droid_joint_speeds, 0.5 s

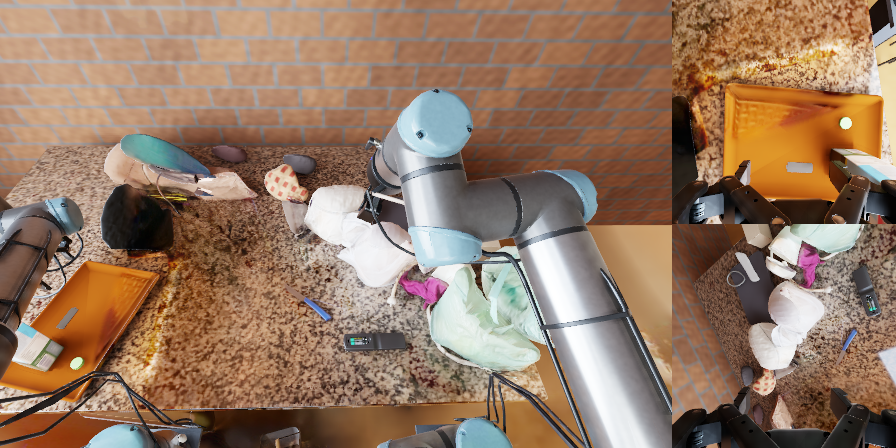R joints 100 -112 93 -103 -89 -59, 407 -134 527, 52 12 -85, -81 37 -45, 87. L joints 112 -87 105 -107 -90 -57, 407 658 220, 0 0 -100, -98 18 0, 87. Camera -75 -48 998, 64 -2 -77, -2 -100 2

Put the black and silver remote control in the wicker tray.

[0.00, 0.00, 0.00, 0.00, 0.00, 0.00, 0.00, -0.56, 0.13, -0.01, -0.12, 0.00, -0.64, 0.00]
